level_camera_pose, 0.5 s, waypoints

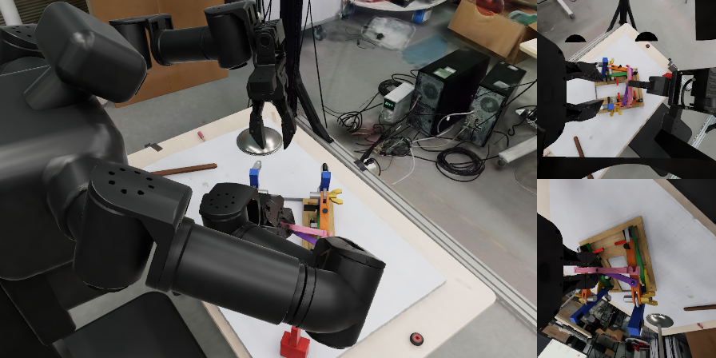R 45 855 722, 35 82 45, 20 -53 82, 14. L 14 704 846, 11 97 -20, -97 15 19, 47. Camera 977, 0 70 72, 100 0 0
R511714431535582545520447582014 L504676462511597480403515519047

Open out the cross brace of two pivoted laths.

R511714431535582545520447582000 L493686462500597476400502509046
